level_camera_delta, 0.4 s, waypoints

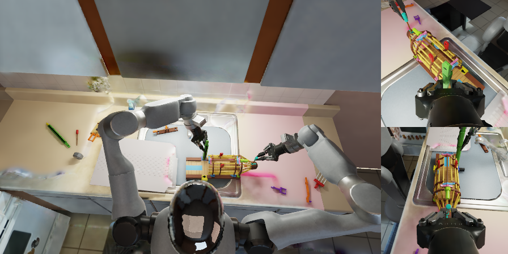R 353 1062 460, -56 83 2, 0 -2 100, 12. L 90 1074 513, 37 87 -34, -69 1 -73, 19. Camera 1228, 1 85 52, 100 -1 0

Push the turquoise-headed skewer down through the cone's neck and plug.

R500512499499500500488 L500500500500500500481
